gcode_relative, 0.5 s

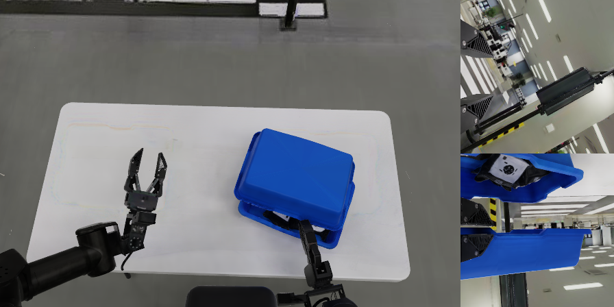R 358 -209 178, 97 23 -2, 4 -6 100, 10. L 527 226 266, 96 -14 23, -2 -90 -43, 49. Camera 44 -16 1341, 41 2 -91, 3 -100 0

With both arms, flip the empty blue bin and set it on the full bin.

T1 G91 G1 X-10.9 Y-5.5 Z-26.1 A-1.4 B0.4 C-2.3 S0.0
T2 G91 G1 X0.0 Y0.0 Z0.0 A0.0 B0.0 C0.0 S49.7
